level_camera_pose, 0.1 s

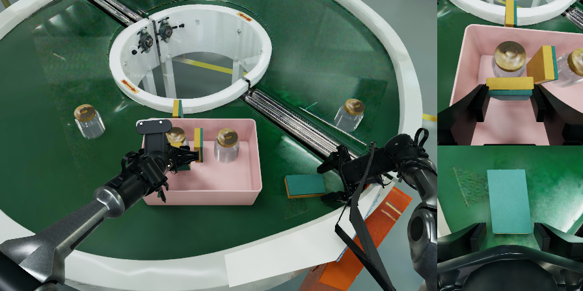R 298 734 400, -50 86 12, 3 -11 99, 69. L -110 643 443, 6 70 71, 99 -10 2, 53. Camera 756, 2 81 58, 100 -2 0
R574684350450586512503489599069 L472661361506570571599490502053

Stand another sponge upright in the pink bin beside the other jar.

R573684350450586511502489599071 L472667360505571570600491502048
